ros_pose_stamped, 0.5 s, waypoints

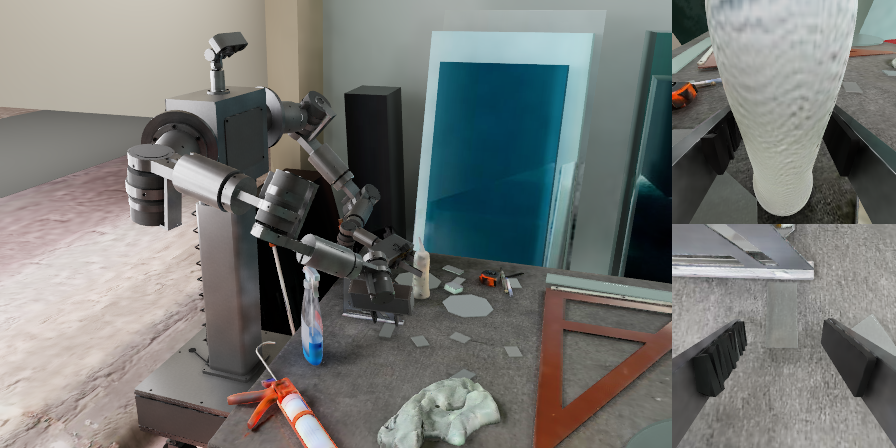R 552 -207 56, -3 55 -84, 100 6 0, 55. L 592 81 94, 93 -25 -27, -26 -96 0, 48. Camera 933 -1679 896, -32 88 -34, 94 34 0
right_pose: {position: {x: 0.5523, y: -0.2072, z: 0.0560}, orientation: {x: -0.656, y: -0.699, z: -0.197, w: 0.207}}
right_gripper: {position: 0.0554}
left_pose: {position: {x: 0.5923, y: 0.0810, z: 0.0935}, orientation: {x: 0.790, y: -0.105, z: 0.598, w: 0.081}}
left_gripper: {position: 0.0482}

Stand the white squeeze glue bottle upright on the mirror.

right_pose: {position: {x: 0.5522, y: -0.2073, z: 0.0558}, orientation: {x: -0.656, y: -0.699, z: -0.197, w: 0.207}}
right_gripper: {position: 0.0557}
left_pose: {position: {x: 0.5922, y: 0.0809, z: 0.0936}, orientation: {x: 0.787, y: -0.106, z: 0.603, w: 0.076}}
left_gripper: {position: 0.0405}
